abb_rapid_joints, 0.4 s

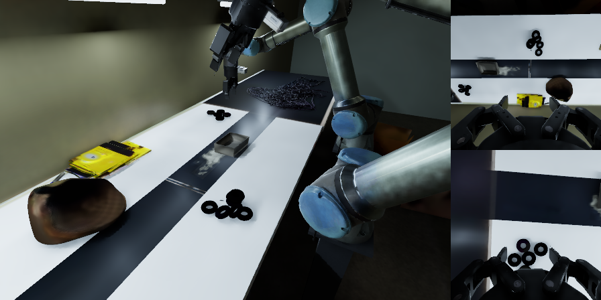R joints 74 -63 87 -114 -91 -19, 661 -313 125, 0 -1 -100, -7 100 -1, 88. L joints 72 -127 113 -103 -83 -16, 367 313 420, 47 -2 -88, 1 100 -2, 87. Camera 67 858 536, 41 -76 -50, -88 -47 0
T_ROB_R: MoveAbsJ [74.4,-63.2,87.1,-114.5,-90.8,-19.2], vmax, fine, tool0;
T_ROB_R: g_MoveTo 87.6;
T_ROB_L: MoveAbsJ [71.6,-127.4,112.5,-102.6,-82.9,-15.6], vmax, fine, tool0;
T_ROB_L: g_MoveTo 87.2;

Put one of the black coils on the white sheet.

T_ROB_R: MoveAbsJ [75.5,-54.9,77.9,-113.7,-90.8,-18.1], vmax, fine, tool0;
